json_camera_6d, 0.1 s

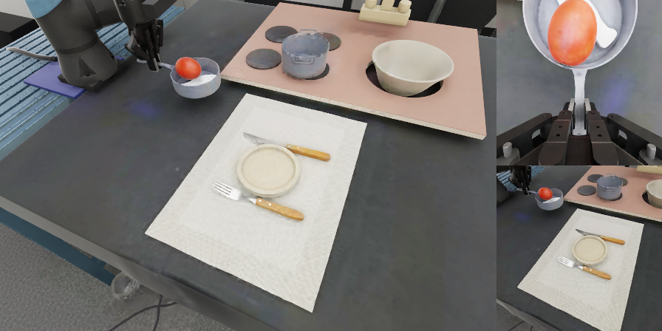R -230 -254 676, 4 61 79, -30 76 -57, 10. Camera 466, -5 -61 -79
{"arm": {"position": [-0.230, -0.254, 0.676], "rotation": [0.952, 0.218, -0.217, -0.305, 0.762, -0.572], "gripper": 0.010}}

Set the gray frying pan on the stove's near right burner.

{"arm": {"position": [-0.230, -0.261, 0.666], "rotation": [0.952, 0.214, -0.219, -0.303, 0.761, -0.574], "gripper": 0.000}}
